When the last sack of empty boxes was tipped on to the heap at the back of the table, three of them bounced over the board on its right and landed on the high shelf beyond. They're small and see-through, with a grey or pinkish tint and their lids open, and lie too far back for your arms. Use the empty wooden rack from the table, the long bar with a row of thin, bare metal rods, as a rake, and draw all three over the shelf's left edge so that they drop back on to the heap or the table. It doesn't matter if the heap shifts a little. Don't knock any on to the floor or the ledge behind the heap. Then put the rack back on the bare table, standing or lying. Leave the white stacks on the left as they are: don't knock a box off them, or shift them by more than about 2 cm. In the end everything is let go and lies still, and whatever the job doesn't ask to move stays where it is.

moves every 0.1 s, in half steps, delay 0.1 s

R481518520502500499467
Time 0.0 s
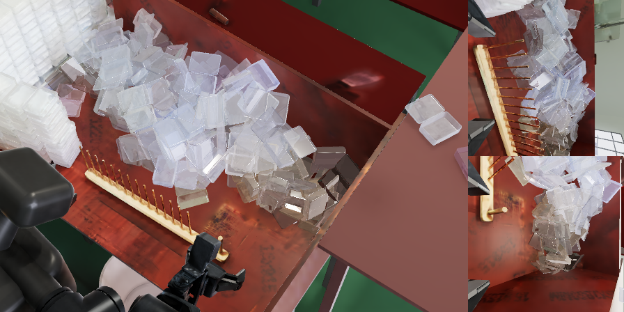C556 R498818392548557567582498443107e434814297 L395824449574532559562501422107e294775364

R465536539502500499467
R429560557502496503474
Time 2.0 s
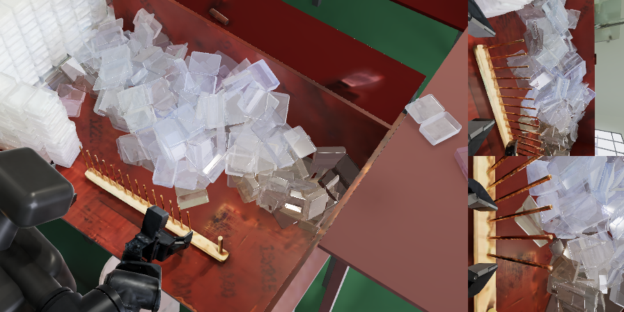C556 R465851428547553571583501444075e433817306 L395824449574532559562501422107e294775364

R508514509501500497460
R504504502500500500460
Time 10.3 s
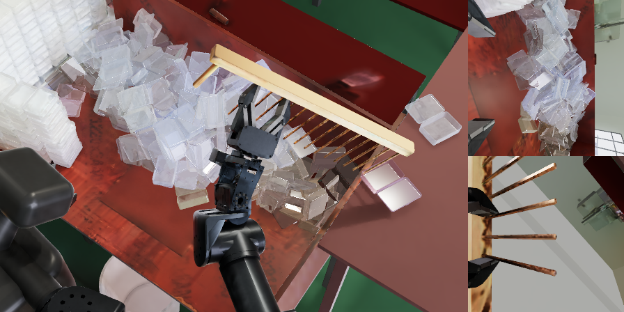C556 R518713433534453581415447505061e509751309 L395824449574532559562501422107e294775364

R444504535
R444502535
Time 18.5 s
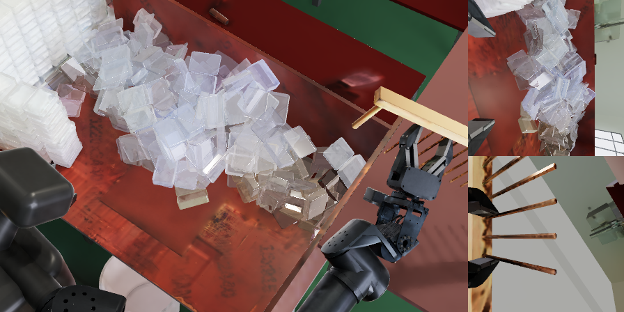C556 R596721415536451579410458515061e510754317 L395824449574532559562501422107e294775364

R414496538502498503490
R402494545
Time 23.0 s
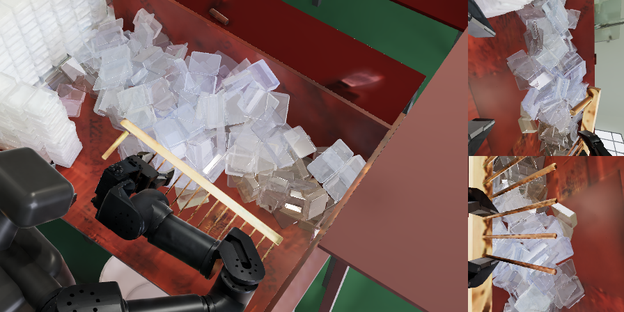C556 R456801443539564566421486560061e500773351 L395824449574532559562501422107e294775364

R463642464469496506490
R464642465472496507490
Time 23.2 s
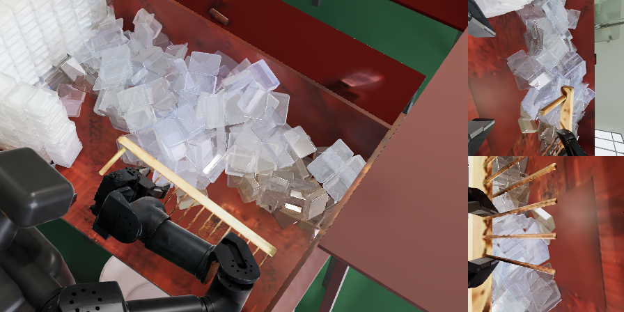C556 R453811441538569561421490560061e498776351 L395824449574532559562501422107e294775364

R467640466473494506490
R468638465473494506490e475536501
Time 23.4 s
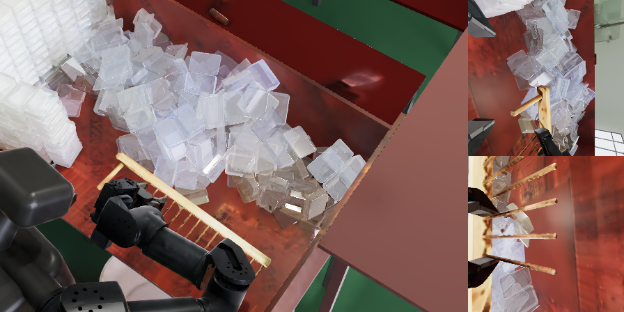C556 R450824438535576555420493560061e495781351 L395824449574532559562501422107e294775364

R475618468478496506490
R480600473481498504490
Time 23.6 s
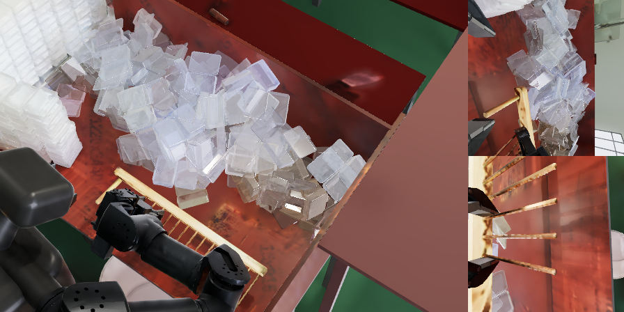C556 R447838435532581550419496558061e493784351 L395824449574532559562501422107e294775364

R487576482489498502490
R491562489
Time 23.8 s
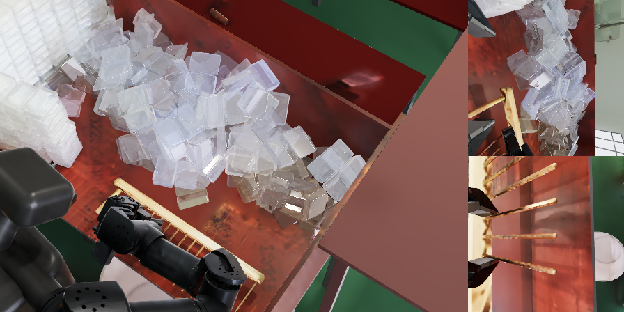C556 R445847433530584545419498558061e491787351 L395824449574532559562501422107e294775364

R496548493
R499542494
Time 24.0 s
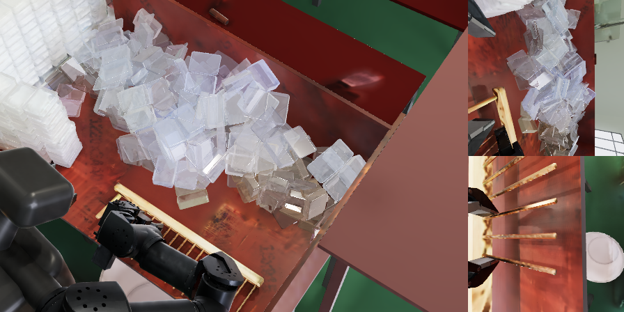C556 R445853432530584545418499557061e490789351 L395824449574532559562501422107e294775364

R497532495
R497524495
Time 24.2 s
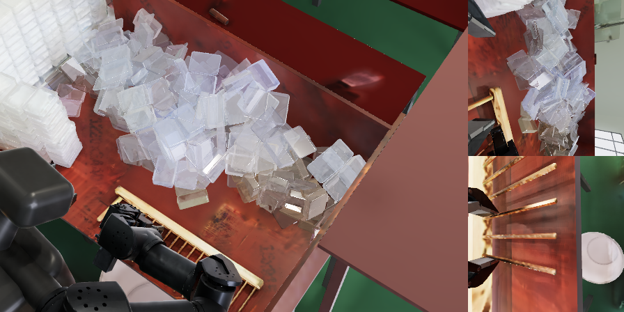C556 R445857432530585544418499557061e489790351 L395824449574532559562501422107e294775364

R495514496
R497508495
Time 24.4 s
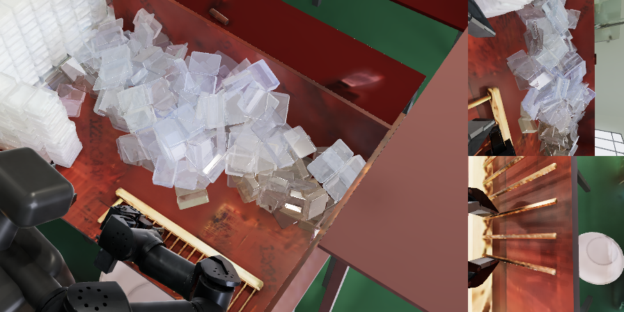C556 R445859432530585544418499557061e488791351 L395824449574532559562501422107e294775364

R497504495
R497504495
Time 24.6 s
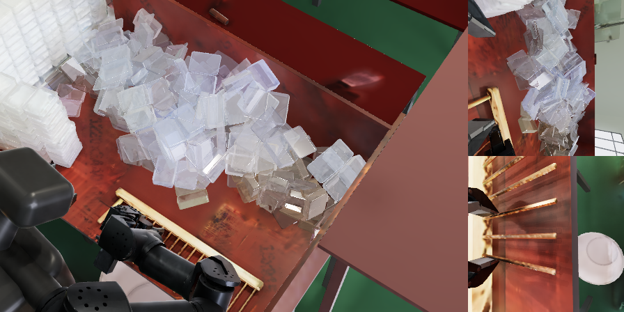C556 R445859432530585544418499557061e488791351 L395824449574532559562501422107e294775364

R497504495
R497504495
R497504495
R498502497
hold
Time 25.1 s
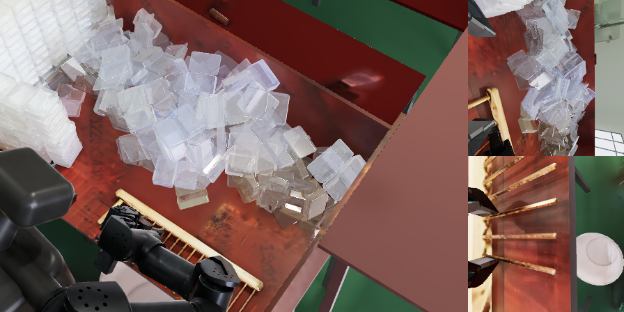C556 R445859432530585544418499557061e488791350 L395824449574532559562501422107e294775364

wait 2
R499502498498500501516
R500500500498500501516
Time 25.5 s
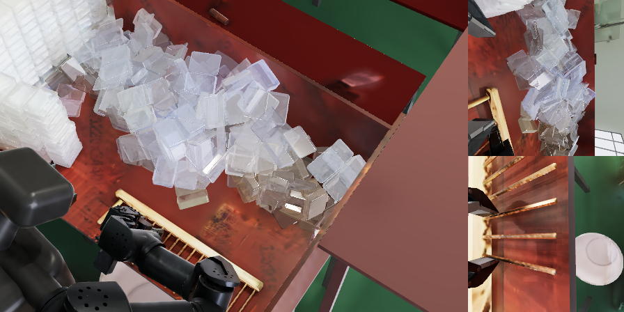C556 R444860431530585544418499557061e488791350 L395824449574532559562501422107e294775364

R501500502500500500515
R501498502502500499505
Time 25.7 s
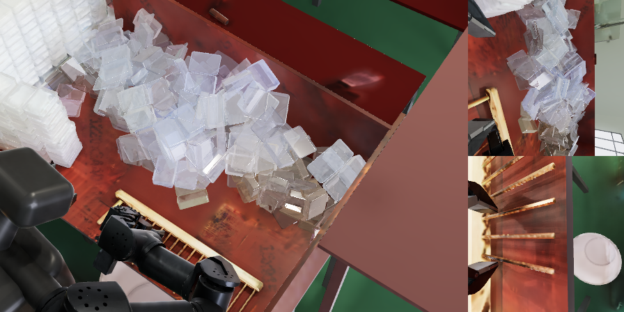C556 R444860431530585543418499557073e488791350 L395824449574532559562501422107e294775364

hold
hold
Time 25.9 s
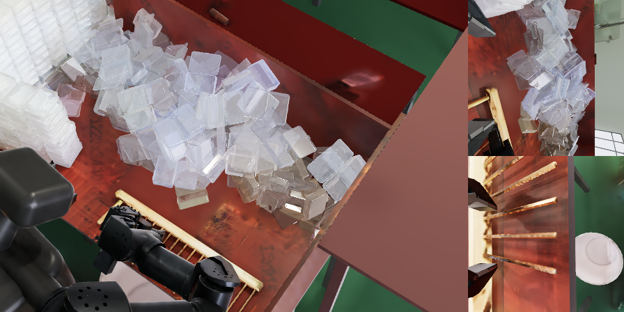C556 R444859432530585544418499557075e488791350 L395824449574532559562501422107e294775364

hold
R496484493
R493468488
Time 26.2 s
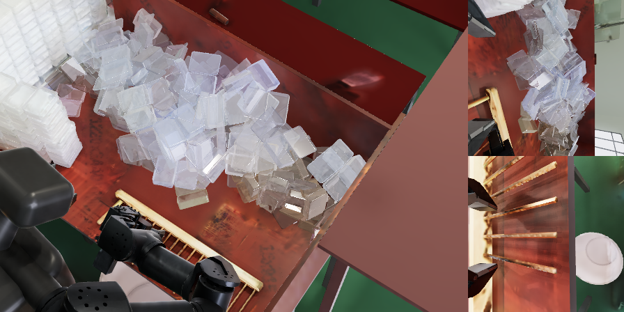C556 R444859432530585544418499557075e488791350 L395824449574532559562501422107e294775364

R488438484
R488418479
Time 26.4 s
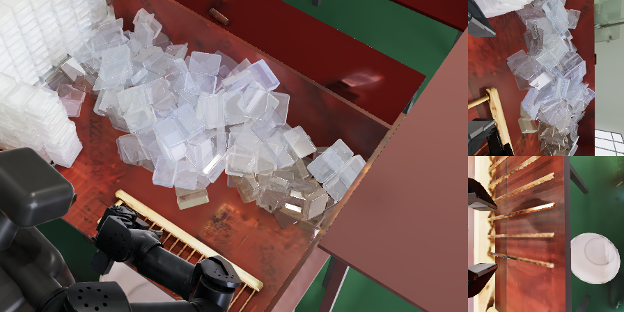C556 R443855429530585543418500557075e489790350 L395824449574532559562501422107e294775364

R485416481
R486424483
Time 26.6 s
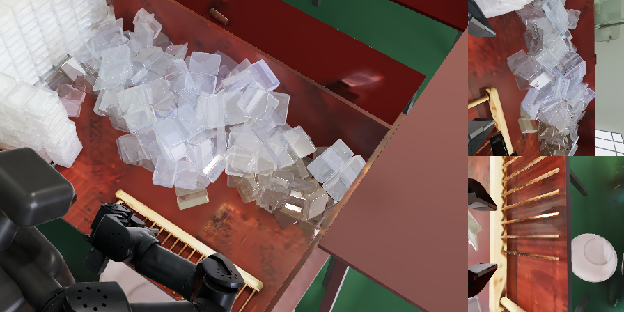C556 R442849427530585543418500557076e490789350 L395824449574532559562501422107e294775364

R493454492
R501482502
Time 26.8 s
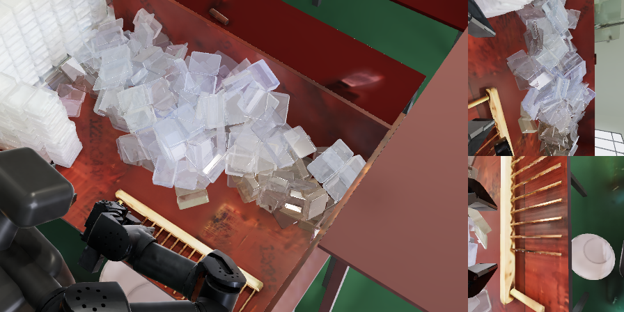C556 R440842425530585543418500557076e491787350 L395824449574532559562501422107e294775364

R505498501
R504498502
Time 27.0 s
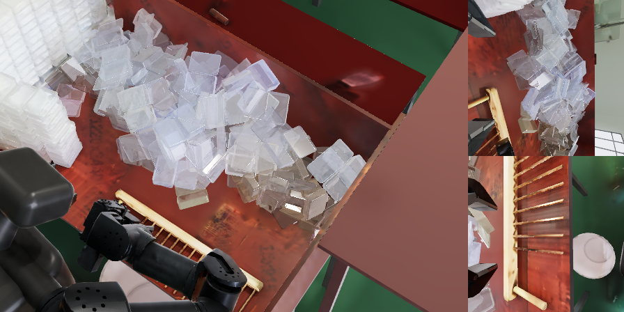C556 R440840425530585543418499557076e492787350 L395824449574532559562501422107e294775364

R504498502
R504498502
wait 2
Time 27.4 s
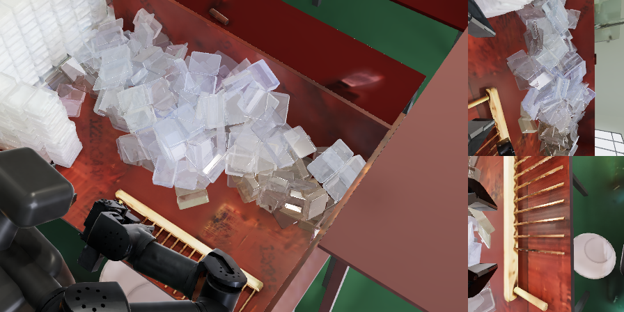C556 R440840425530585544418499557076e492787350 L395824449574532559562501422107e294775364

hold
hold
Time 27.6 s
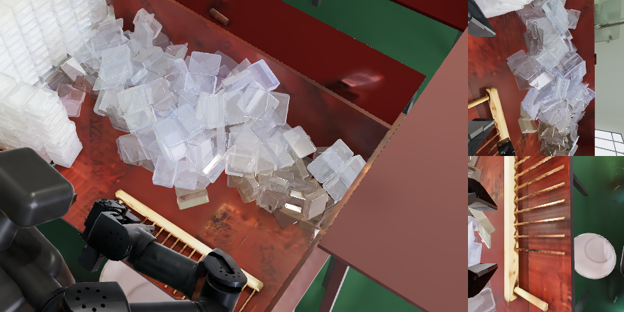C556 R440840425530585544418499557076e492787350 L395824449574532559562501422107e294775364

hold
hold
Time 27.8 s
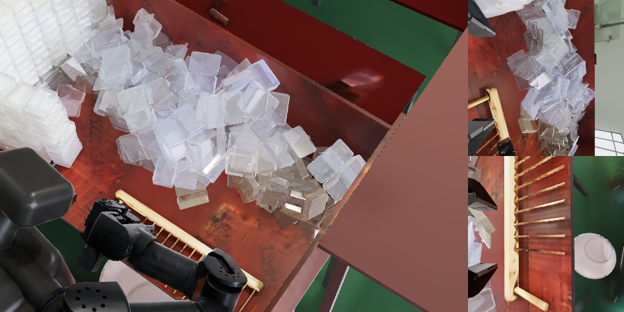C556 R440840425530585544418499557076e492787350 L395824449574532559562501422107e294775364

hold
hold
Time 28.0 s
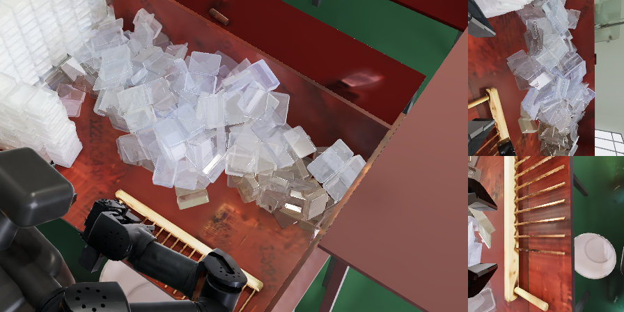C556 R440840425530585544418499557076e492787350 L395824449574532559562501422107e294775364

hold
hold
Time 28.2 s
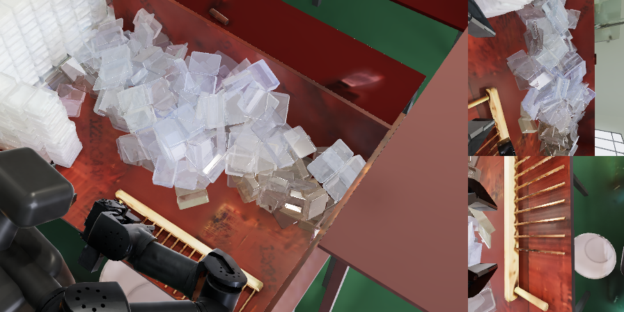C556 R440840425530585544418499557076e492787350 L395824449574532559562501422107e294775364

hold
hold
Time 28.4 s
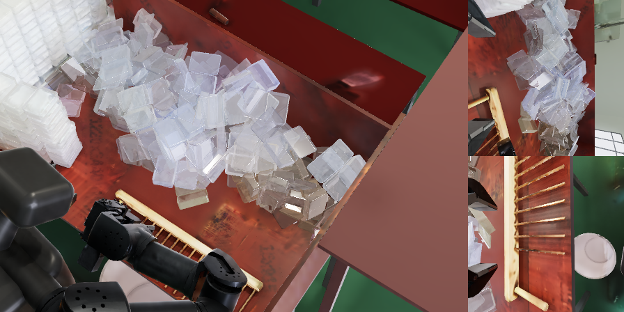C556 R440840425530585544418499557076e492787350 L395824449574532559562501422107e294775364

hold
hold
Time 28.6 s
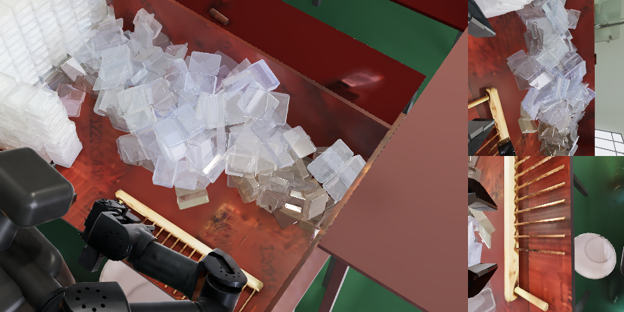C556 R440840425530585544418499557076e492787350 L395824449574532559562501422107e294775364

done
